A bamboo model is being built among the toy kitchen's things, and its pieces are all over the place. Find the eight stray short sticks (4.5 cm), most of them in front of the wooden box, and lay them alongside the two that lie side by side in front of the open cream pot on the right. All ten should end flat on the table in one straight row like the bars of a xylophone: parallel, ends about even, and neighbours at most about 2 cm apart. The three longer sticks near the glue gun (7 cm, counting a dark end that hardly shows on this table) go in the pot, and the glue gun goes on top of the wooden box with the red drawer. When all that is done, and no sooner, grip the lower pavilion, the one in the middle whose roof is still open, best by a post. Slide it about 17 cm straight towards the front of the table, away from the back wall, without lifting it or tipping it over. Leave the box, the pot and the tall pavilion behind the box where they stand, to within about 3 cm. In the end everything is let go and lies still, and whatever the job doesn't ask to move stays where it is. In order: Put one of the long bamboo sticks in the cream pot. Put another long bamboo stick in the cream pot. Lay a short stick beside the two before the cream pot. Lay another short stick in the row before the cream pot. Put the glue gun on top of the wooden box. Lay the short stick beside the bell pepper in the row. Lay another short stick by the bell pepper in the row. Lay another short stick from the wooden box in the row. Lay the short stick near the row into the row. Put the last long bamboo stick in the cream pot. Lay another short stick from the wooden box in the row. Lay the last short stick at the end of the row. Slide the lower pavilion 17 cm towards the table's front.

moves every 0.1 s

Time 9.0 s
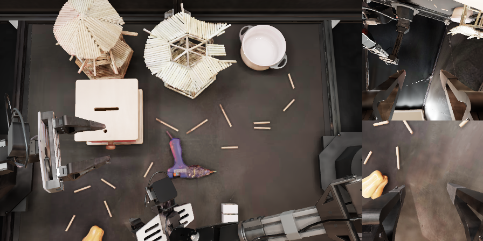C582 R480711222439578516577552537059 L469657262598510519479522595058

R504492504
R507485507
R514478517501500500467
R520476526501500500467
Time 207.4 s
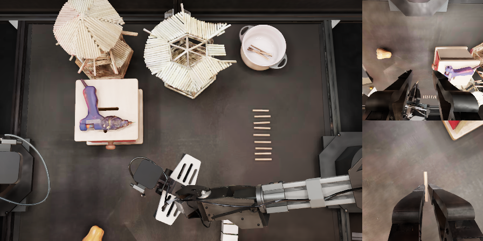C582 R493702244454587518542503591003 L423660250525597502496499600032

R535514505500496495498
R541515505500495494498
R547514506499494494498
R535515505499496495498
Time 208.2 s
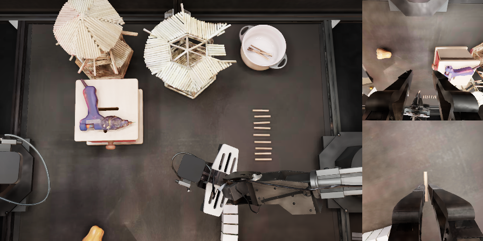C582 R515701248455589511529502596003 L423660250525597502496499600032

R537517504500497494498
R543519504500495493498
R548518505499494493498
R536517504499497494498
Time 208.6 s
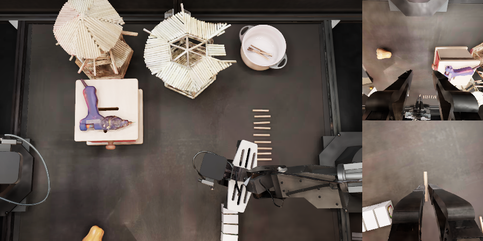C582 R527701249456589508522502598003 L423660250525597502496499600032

R537518504499497493498
R542519504499495493498
R549519505499494492498
R536518504499497493498
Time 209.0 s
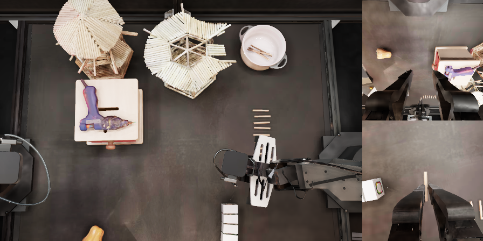C582 R538701251457590505515501599003 L423660250525597502496499600032

R537520502499497492498
R543522503499494491498
R539521503499495492498
R537521503499496492498
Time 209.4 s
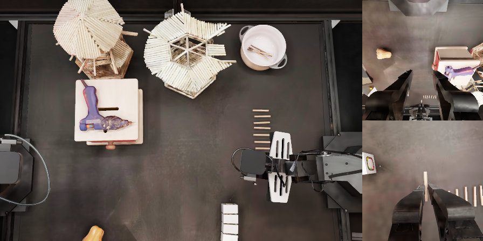C582 R548703252458591502507501600003 L423660250525597502496499600032

R538522501499495491498
R530520501498497492498
R525523501498498492498
R523526500498498491498
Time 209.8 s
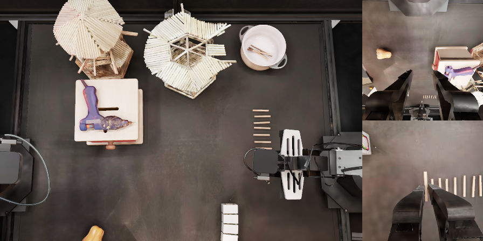C582 R555704253460592500501501600003 L423660250525597502496499600032

R519529499499497491498
R515530499499498492498
R512526499499499493498
R512525499498500493498
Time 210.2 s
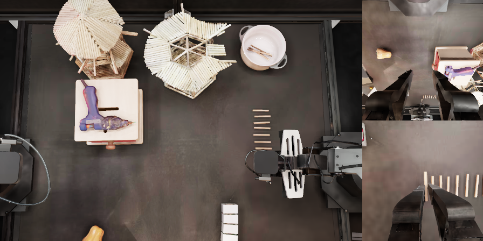C582 R556708253461592499498500600003 L423660250525597502496499600032

R512525499498501493498
R512525499498501493498
R512525499499501493498
R512525498499501493498
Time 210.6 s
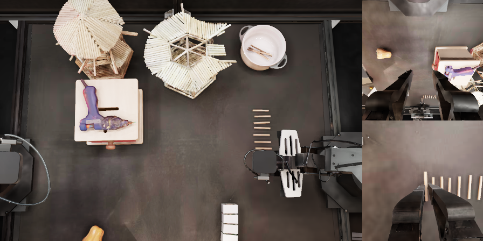C582 R556711253460592499498500600003 L423660250525597502496499600032

R512525498499501493498
R513523498498501492498
R514521498498501492498
R513518498498501493498
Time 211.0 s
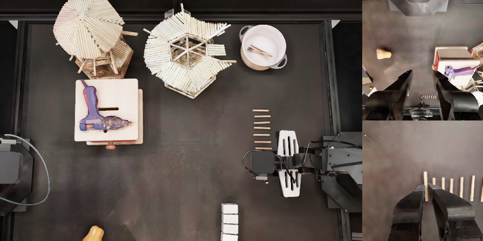C582 R556713253461592498497501600003 L423660250525597502496499600032

R513517499499501493498
R513517499499501493498
R514517499499501493498
R510512499499502495498
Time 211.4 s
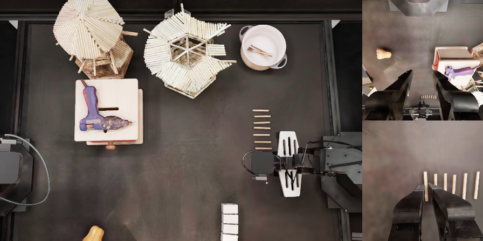C582 R558716253465594498498501600003 L423660250525597502496499600032

R506507499499501497498
R503503500
R502502500
hold
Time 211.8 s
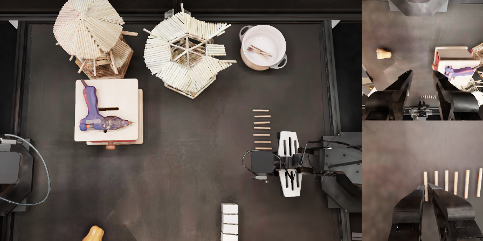C582 R559717253466594498499502600003 L423660250525597502496499600032

hold
R501501500500500499514
R500500500500500499506
hold
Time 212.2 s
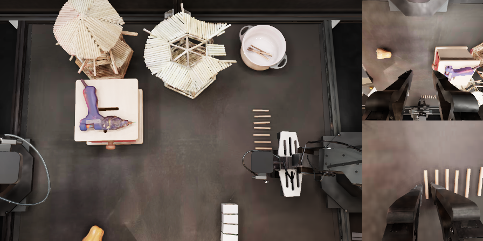C582 R560717253467594498498502600009 L423660250525597502496499600032

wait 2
R498499500
R498499500
R498489500
R498479500
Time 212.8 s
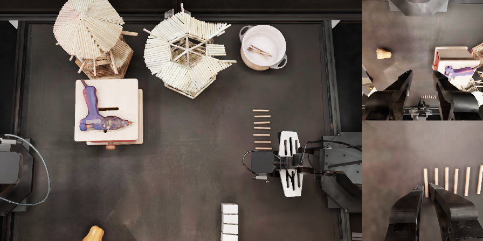C582 R560716253468595498498502600007 L423660250525597502496499600032

R494470502500504504500
R490467505500508506500
R480472511501512509533
R470476517502514511533
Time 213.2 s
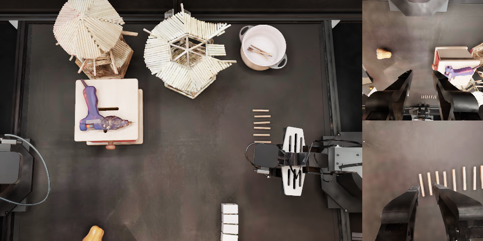C582 R556707255462592502510502599027 L423660250525597502496499600032

R475484514502510509521
R473485516503510509500
R469485519503513510500
R473487516502511508500
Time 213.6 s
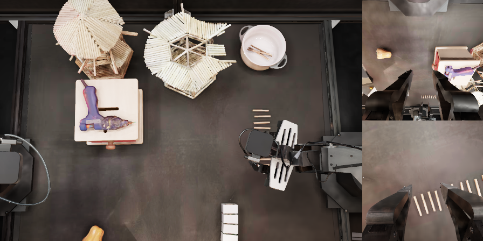C582 R547702261454588511526502597039 L423660250525597502496499600032

R472488516503510508500
R468486520504513510500
R473487516504509509500
R471487516505509508500
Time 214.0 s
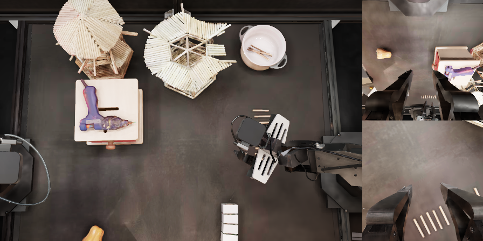C582 R539700267449583521541502591039 L423660250525597502496499600032

R468487519506512509500
R473488514506508507500
R473490514507508507500
R470490517508512509500
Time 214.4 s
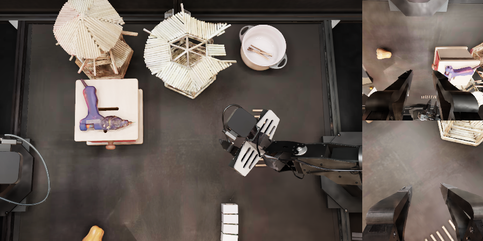C582 R530698274446577535556502583039 L423660250525597502496499600032

R470492519509514510500
R472494518511514509500
R476495516511514509500
R479496515512515509500
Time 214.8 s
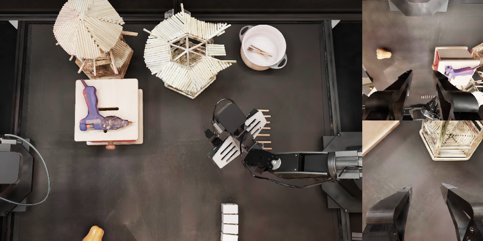C582 R522698280448567553572501569039 L423660250525597502496499600032

R483497513512515508500
R485498511512516508500
R488498509512517507500
R489498508513517507500
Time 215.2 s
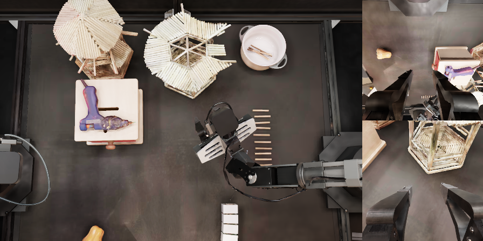C582 R518700285457555572586499552039 L423660250525597502496499600032

R491498507513517507500
R493498506513517506500
R493498505512516505500
R495498504511514505500
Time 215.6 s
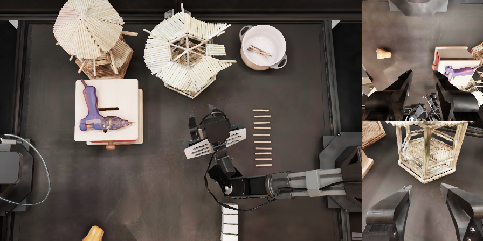C582 R516702289471542586595497533039 L423660250525597502496499600032

R496497502509511504500
R496497501506506503500
R495497501504503503500
R495498501502502503500
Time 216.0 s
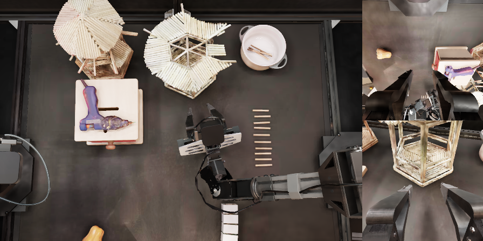C582 R516704290478536591597497525039 L423660250525597502496499600032

R496496501502501502500
R497494501
R498493500
R498492500
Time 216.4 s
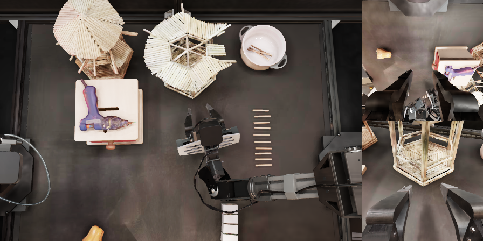C582 R516705290479536591597497524039 L423660250525597502496499600032

R498492500
R498492500
R498492501
R498494500
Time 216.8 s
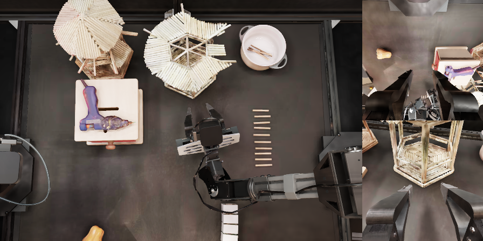C582 R515704290479535591597497524039 L423660250525597502496499600032

R499495500
R499496500
R500497500
hold
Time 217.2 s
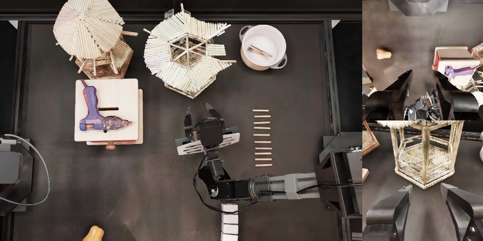C582 R515703290478534591597498524039 L423660250525597502496499600032

hold
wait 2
R499500507
R498501515
R497501523
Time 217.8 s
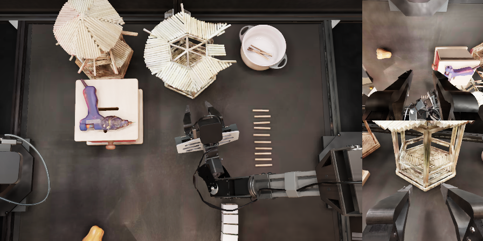C582 R514703293478534591597499524039 L423660250525597502496499600032

R497501525
R497501519
R496501514
R496502512
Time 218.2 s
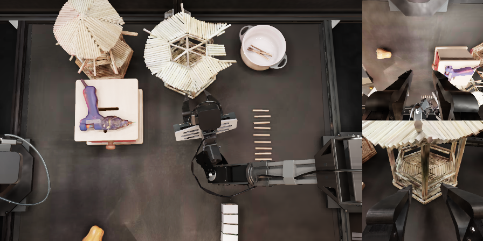C582 R513702299478534591597500524039 L423660250525597502496499600032

R497502512
R498503511
R498503510
R498503509
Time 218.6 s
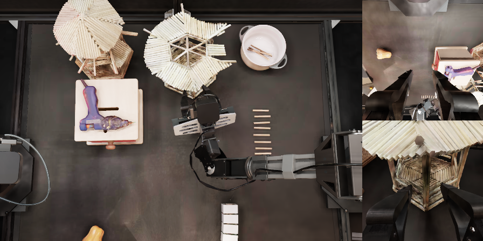C582 R513702302478534591597500524039 L423660250525597502496499600032

R498504509
R499504506
R499505506500500498484
R499505505500499498484
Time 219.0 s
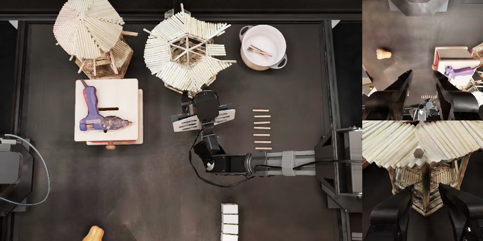C582 R512702304477534591597501524029 L423660250525597502496499600032

R499505503500499498491
R500505502
R500505501
R500505501
R501505501
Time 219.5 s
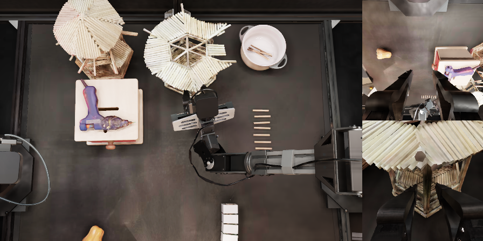C582 R512702305477534591597500524024 L423660250525597502496499600032

R500504501
R500503501
hold
hold
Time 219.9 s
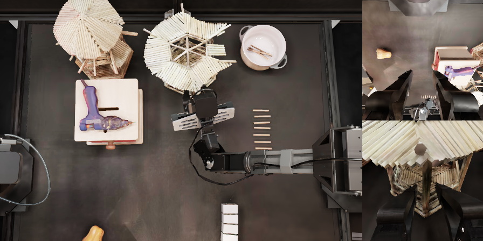C582 R512703305477535591597499524024 L423660250525597502496499600032

hold
hold
R500500500500500500475
R500500500500500500475
R500500500500500500488
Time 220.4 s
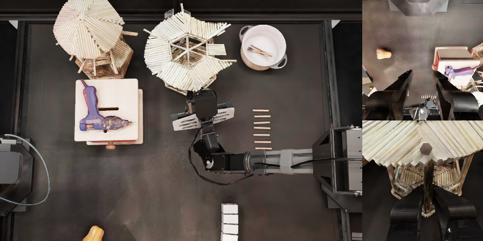C582 R512703305477535591597499524005 L423660250525597502496499600032

R500500500500500500495
R500500500500500500495
R500500500500500500495
R500500496
R500501492
R500501484
R499501476
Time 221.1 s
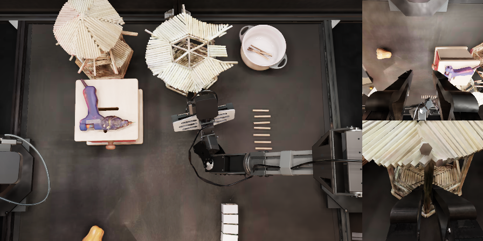C582 R513703304479534591597499523005 L423660250525597502496499600032

R498501468
R497501462
R497501458
R497501457
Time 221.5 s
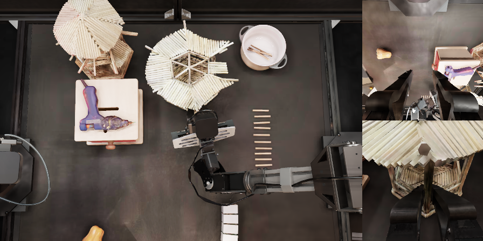C582 R512703293479534591597499523005 L423660250525597502496499600032

R497501457
R498501457
R499501458
R499501459
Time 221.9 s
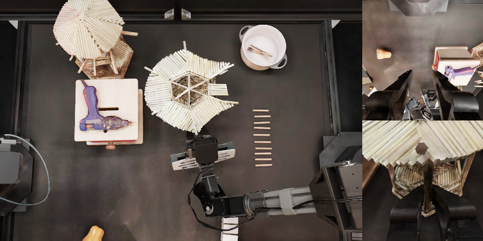C582 R512703280478534592597499523005 L423660250525597502496499600032

R498501471
R499500474
R500500477
R499500477
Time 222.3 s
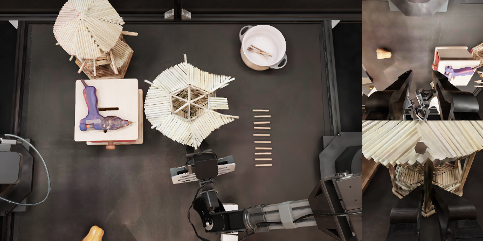C582 R512703272479534592597499523005 L423660250525597502496499600032

R499500479
R500500481
R500500484
R499500485
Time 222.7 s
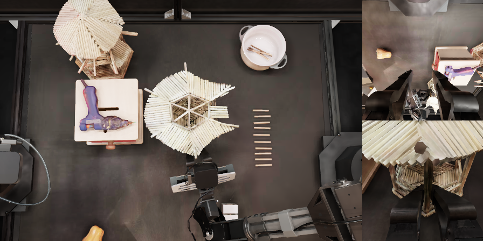C582 R512703268479534592597499523005 L423660250525597502496499600032

R499500486
R500500485
R500500485
R500500487
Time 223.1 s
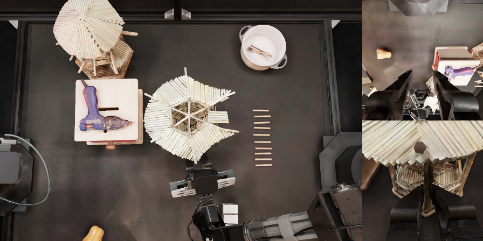C582 R512703265479534592597499523005 L423660250525597502496499600032

R499500490
R500500493
R500500494
R500500494
R500500494
R500500495
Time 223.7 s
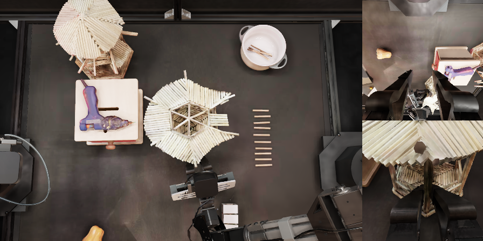C582 R512703263478534592597499524005 L423660250525597502496499600032

R500500497
hold
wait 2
R499500500500500500531
R499500500500500500531
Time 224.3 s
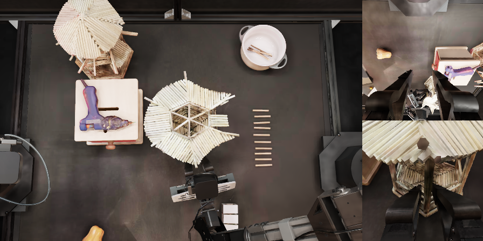C582 R512703263478534591597499524021 L423660250525597502496499600032

R501498493500500500523
R503496486500500500506
R506491475
R508487467
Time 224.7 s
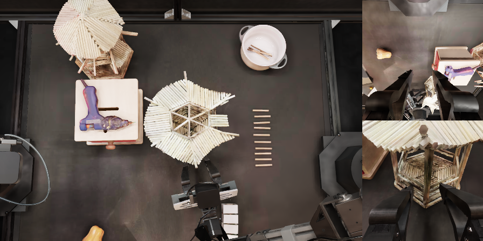C582 R513702257477534591597498525035 L423660250525597502496499600032

R508478467
R507471470
R504460480
R503455488
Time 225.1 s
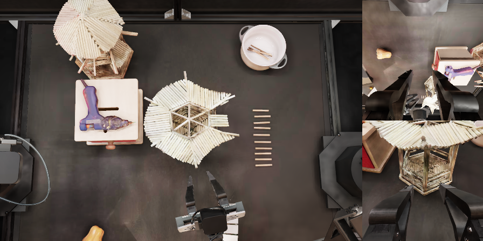C582 R515693247477533592597497526035 L423660250525597502496499600032

R502468496
R501482500499502502500
R500492501
R500493501
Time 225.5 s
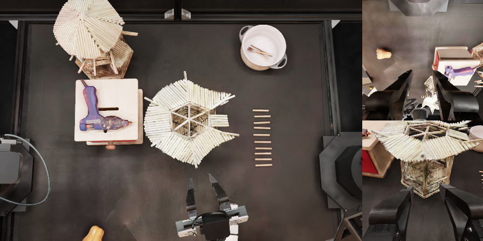C582 R515688246477533592597497525035 L423660250525597502496499600032

R500494501
R500495502
R500495501
R500497501
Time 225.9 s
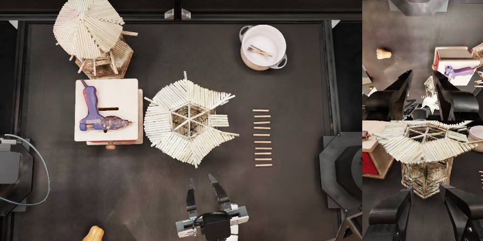C582 R515687246478533592597498524035 L423660250525597502496499600032

hold
hold
hold
hold
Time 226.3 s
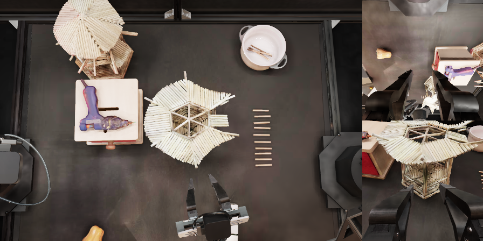C582 R515687246478533592597499524035 L423660250525597502496499600032

hold
hold
hold
hold
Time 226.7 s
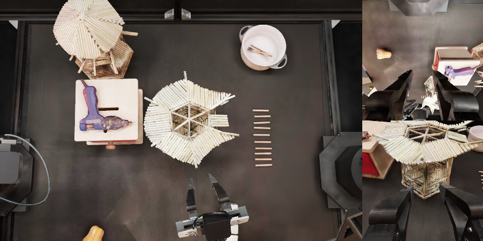C582 R515687246478533592597499524035 L423660250525597502496499600032

hold
hold
hold
hold
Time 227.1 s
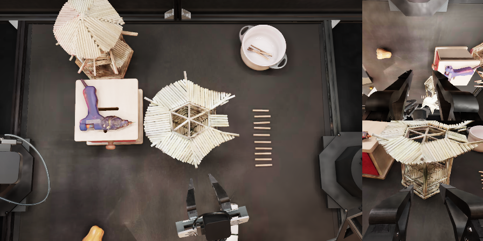C582 R515687246478533592597499524035 L423660250525597502496499600032

done
